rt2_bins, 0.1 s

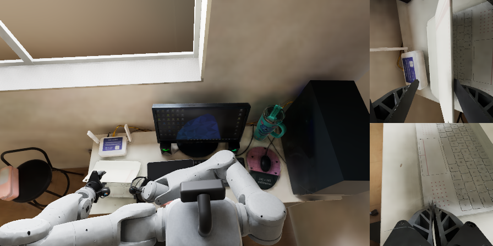R 176 310 17, 14 57 -81, 97 -24 0, 0. L 243 430 142, 65 -10 -75, -74 11 -66, 56. Camera -48 47 1176, 48 -2 -88, -5 -100 -1

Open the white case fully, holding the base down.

0 128 128 128 128 128 128 254 143 128 137 128 128 128 85
